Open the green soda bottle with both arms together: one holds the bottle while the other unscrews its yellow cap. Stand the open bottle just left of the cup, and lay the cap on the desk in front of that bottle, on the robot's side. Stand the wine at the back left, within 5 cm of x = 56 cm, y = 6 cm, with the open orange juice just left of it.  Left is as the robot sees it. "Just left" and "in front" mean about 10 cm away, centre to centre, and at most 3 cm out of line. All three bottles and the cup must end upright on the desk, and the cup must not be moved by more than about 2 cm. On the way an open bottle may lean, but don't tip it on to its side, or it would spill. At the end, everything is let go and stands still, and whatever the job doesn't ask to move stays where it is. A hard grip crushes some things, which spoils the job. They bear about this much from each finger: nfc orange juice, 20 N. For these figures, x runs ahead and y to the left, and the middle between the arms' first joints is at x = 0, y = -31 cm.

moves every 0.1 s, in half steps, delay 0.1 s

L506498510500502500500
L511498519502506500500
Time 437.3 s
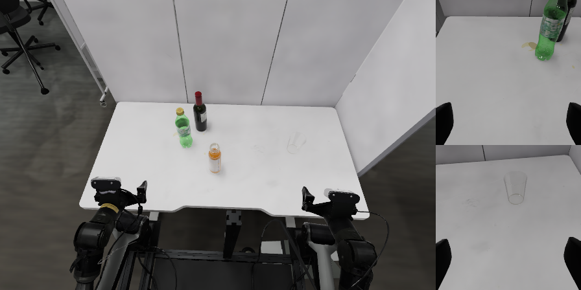C557 R583675320501547588600508495099 L428677328503553585600498497099

L528496543504514500500
L543496564504520502500
L566496587506530500500
L587498602508536498500
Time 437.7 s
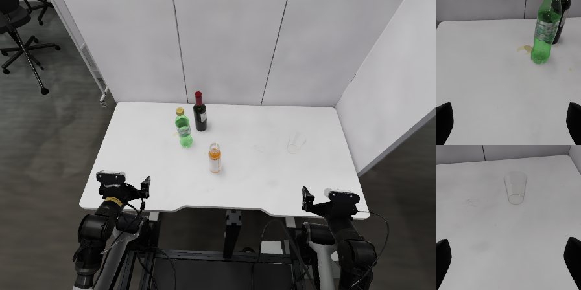C557 R583675320501547588600508495099 L432677334508553585600500491099

L603508607510540496500
L613516605512540493500
L621530592514540491500
L626540580514538489500
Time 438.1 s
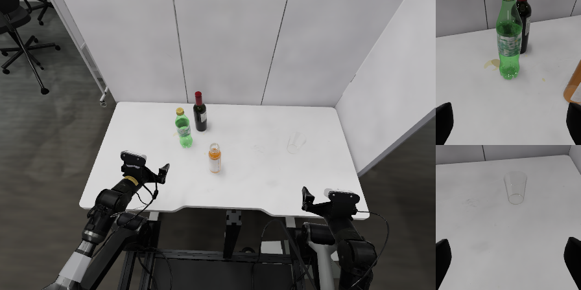C557 R583675320501547588600508495099 L448681351528550582595500468099

L625554560514536491495
L626564544514536489495
L619572522516534489495
L610576507518532489500
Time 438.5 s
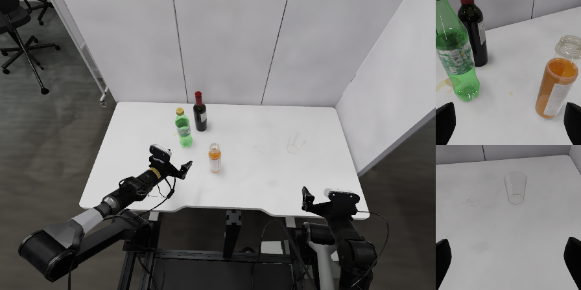C557 R583675320501547588600508495099 L468692360547546575585499448095

L590566494518528489500
L573556484516524489500
L551538484512518491500
L537524484510514494500
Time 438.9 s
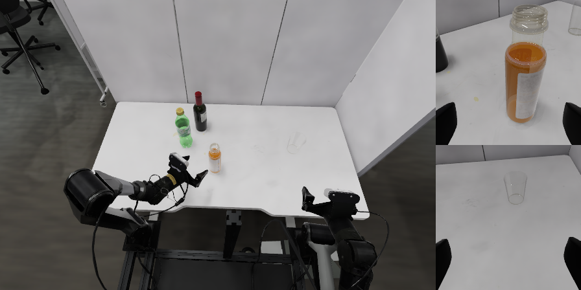C557 R583675320501547588600508495099 L483706359561539569575499434093

L519512489508508496500
L512506491504504498500
L506502494
L502502496
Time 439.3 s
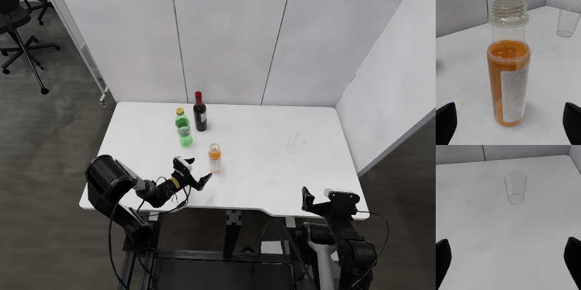C557 R583675320501547588600508495099 L486707357564536568573500431093

hold
hold
L506504508
L513506515
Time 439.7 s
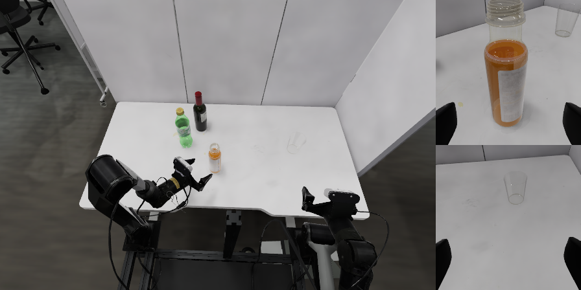C557 R583675320501547588600508495099 L486707357564537567573500431093

L530510535
L543512552
L553512566504498496495
L557512569504498496495
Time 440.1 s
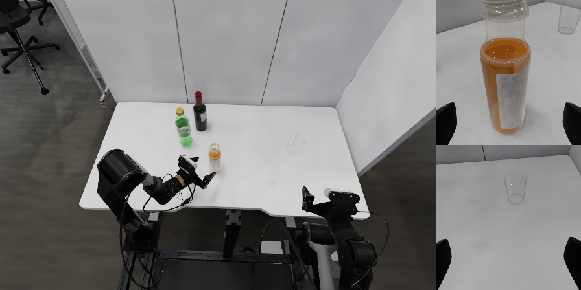C557 R583675320501547588600508495099 L490710362564538567573500431092

L551508562504498496494
L543504554502498498494
L528504537500498500494
L517504525498498500494
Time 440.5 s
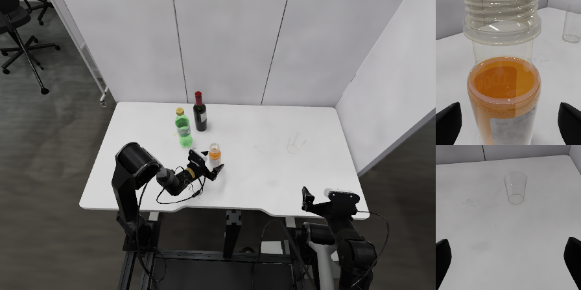C557 R583675320501547588600508495099 L499712371564535568573500431083

L507504516498498502494
L501502512498498502494
L498502508498498500494
L498500508498498500494
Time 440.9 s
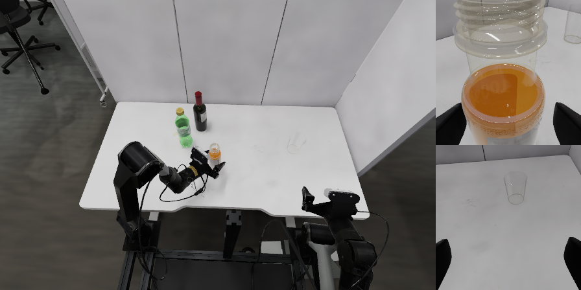C557 R583675320501547588600508495099 L500713372564536568573500431075

L498500508500498500494
L500500508500498500494
L500500506500500500494
L500500504500500500494
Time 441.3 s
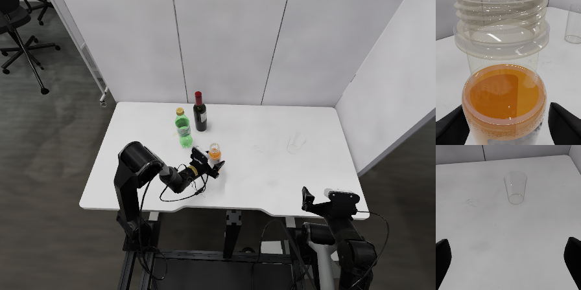C557 R583675320501547588600508495099 L500713373564536568573500431066

L498500502498500500494
L500500500500500500494
L502500498500500500494
L502498498500500500494
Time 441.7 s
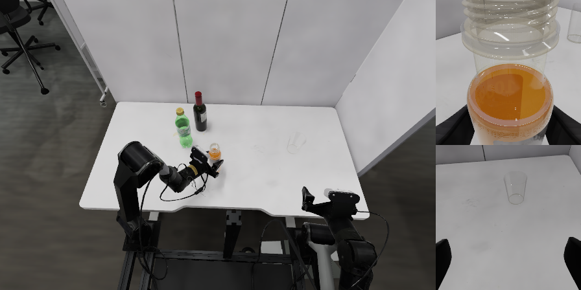C557 R583675320501547588600508495099 L500713374563536568573500432058

L500498500500500500494
L500498500500500500494
hold
hold
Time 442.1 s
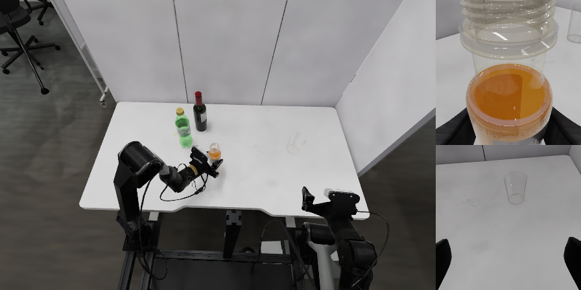C557 R583675320501547588600508495099 L500713374563536568573500432053

hold
L500492500500500500507
L500484500
L500470500
L500454502
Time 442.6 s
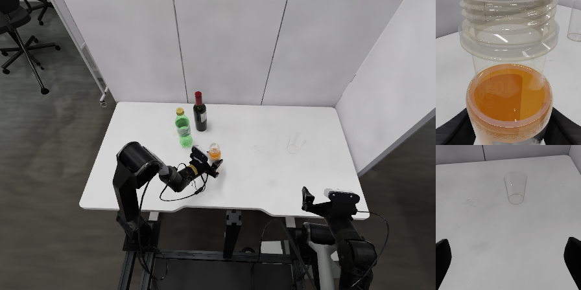C557 R583675320501547588600508495099 L500713373563538568573500432053

L502448504
L506444508508500494500
L508450510510500492500
L508456510512500489500
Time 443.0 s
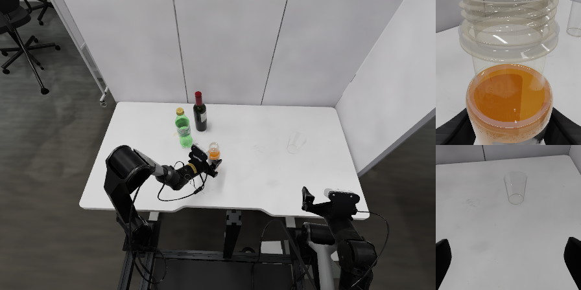C557 R583675320501547588600508495099 L499711372562543566573500432053

L508462510512500489500
L508464510512500489500
L508462510512500489500
L508462510512500491500
L508466510510500492500
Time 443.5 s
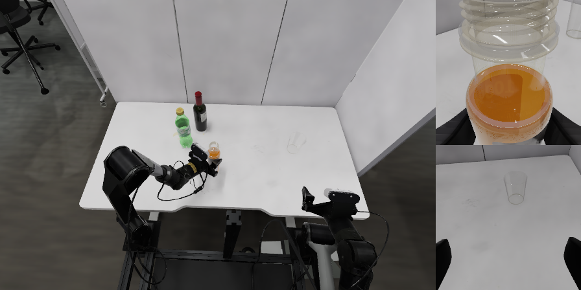C557 R583675320501547588600508495099 L499709372562542566573500432053

L506474508508500494500
L504484506504500496500
L502494502
hold
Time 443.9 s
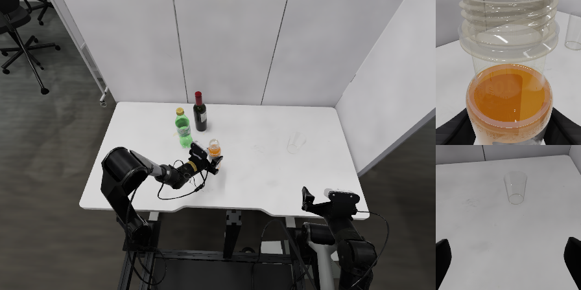C557 R583675320501547588600508495099 L500706374563537568573500432053

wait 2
L490502502500496500500
L480502505
L455500512500488500500
L433502515500482500500
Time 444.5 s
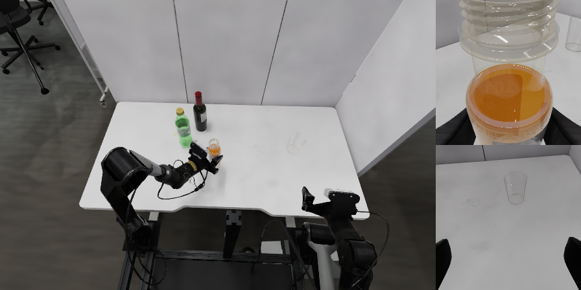C557 R583675320501547588600508495099 L499705374562536569574500433053

L405506521500474502500
L387508525498468502500
L363506533498460500500
L350506535498454500500
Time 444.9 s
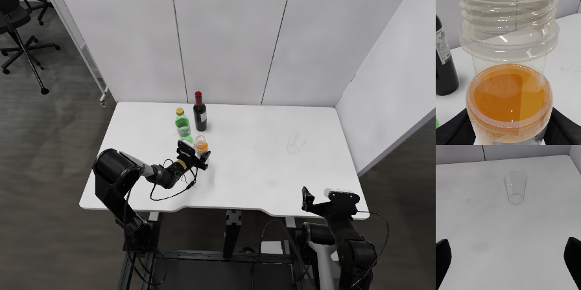C557 R583675320501547588600508495099 L484705379552536578583500444053

L342506538498450500500
L342506536500450500500
L344506542498452500500
L348506545498452498500
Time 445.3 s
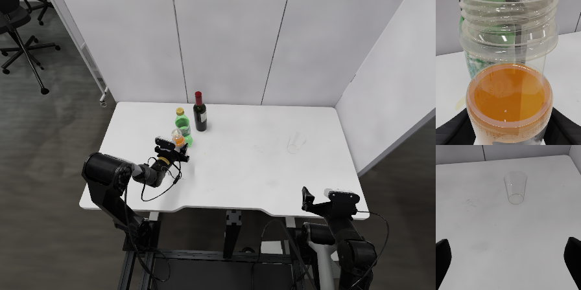C557 R583675320501547588600508495099 L458704387528535589595501470053

L359506559498456498500
L371508570498460498500
L382516586494466498500
L386522594492470498500
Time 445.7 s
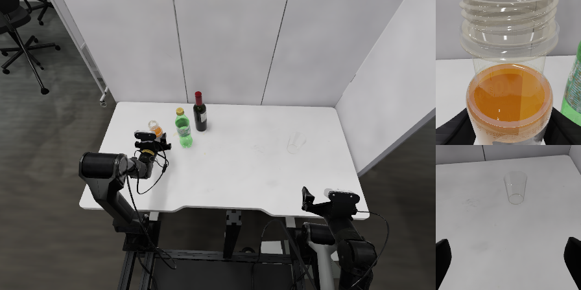C557 R583675320501547588600508495099 L434702398504532595600501496053

L393524603492474498500
L397524609492476498500
L401526613492480498500
L401528615492480496500
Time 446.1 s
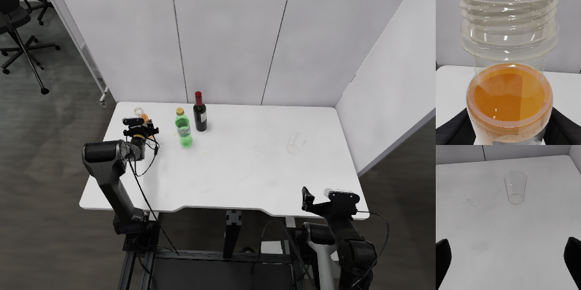C557 R583675320501547588600508495099 L416703417489532594599501512053

L409532604492484496500
L418534594494486496500
L434536575494488496500
L447536561494490496500
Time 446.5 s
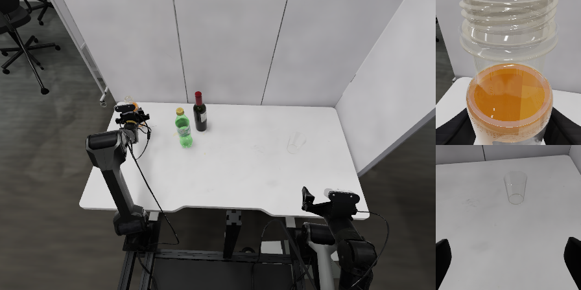C557 R583675320501547588600508495099 L401706435480533592598501521053

L464534540494494496500
L475532525494496496500
L486526511494496496500
L494522504
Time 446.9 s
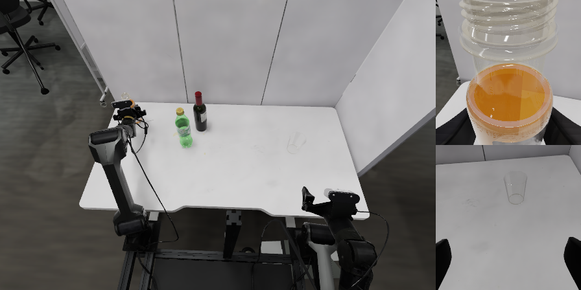C557 R583675320501547588600508495099 L395709442478534591597501524053

L498518500
L498514500
L498512498
L498512498
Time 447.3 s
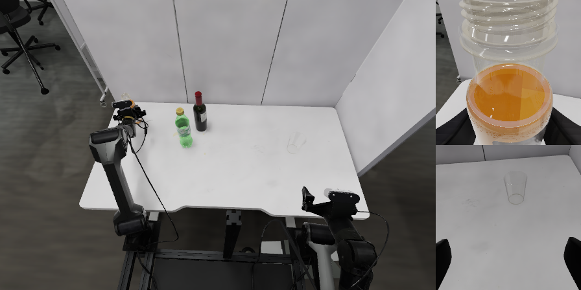C557 R583675320501547588600508495099 L395710442477535591597501524053

L500512498
L500512498
L500508500
hold
hold
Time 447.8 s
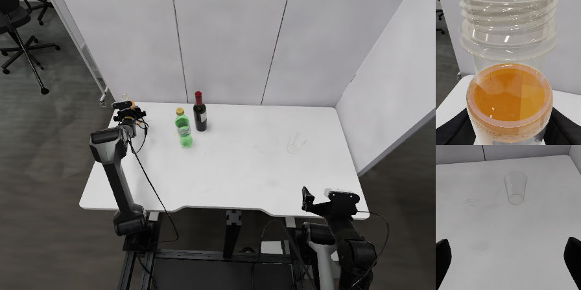C557 R583675320501547588600508495099 L394712442477536590597500525053

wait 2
L500504500
L500510500
L500514500
L500514500
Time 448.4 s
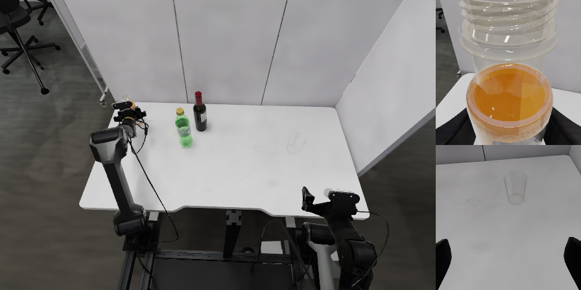C557 R583675320501547588600508495099 L394713442477537590597500525053

L500510500502500502522
L500510498500500500522
L500518496498500500513
L502528492492500498500
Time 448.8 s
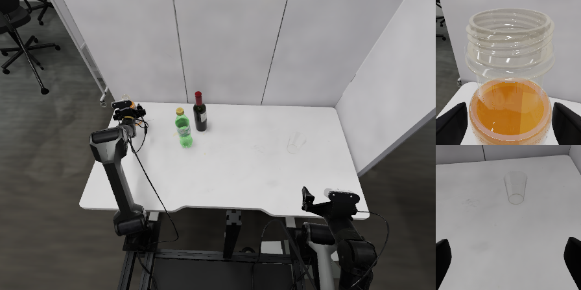C557 R583675320501547588600508495099 L394710443476532592597500525074

L504530490492500498500
L504532490492500498500
L502532490492500498500
L505528480492500498500
